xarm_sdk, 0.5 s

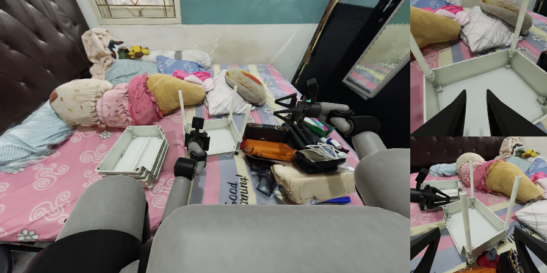R 533 -226 328, 37 91 -15, 93 -38 -1, 89. L 515 80 201, 94 -18 -28, -20 -98 -3, 24. Base. Camera 65 61 644, 69 0 -72, 1 -100 0
right.set_servo_cartesian([533.0, -226.3, 328.0, -177.6, -81.1, 65.4])
right.set_gripper_position(844)
left.set_servo_cartesian([515.3, 80.1, 201.0, -174.0, -73.6, -17.0])
left.set_gripper_position(231)
base.move(0.0, 0.0, 0.0)

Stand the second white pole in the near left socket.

right.set_servo_cartesian([533.0, -226.2, 327.7, -178.3, -81.1, 66.1])
left.set_servo_cartesian([519.4, 208.1, 179.8, -178.2, -57.1, -4.5])
left.set_gripper_position(225)
base.move(-0.1, 0.0, 0.0)
